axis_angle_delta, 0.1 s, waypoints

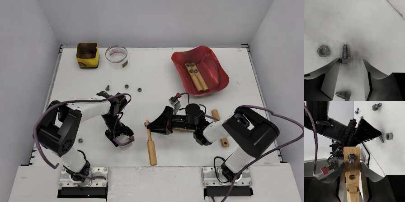R 178 17 134, 20 96 -21, 1 -22 -98, 26. L 160 157 33, -42 -30 -86, -63 78 4, 42. Camera -164 18 978, 49 0 -87, -1 -100 0

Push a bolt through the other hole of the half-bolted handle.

right rotation: -0.07 -0.08 0.99 0.5; gripper: 0.0
left position: 0.8 -0.4 -0.7; rotation: -0.26 -0.89 -0.37 2.1; gripper: 4.3
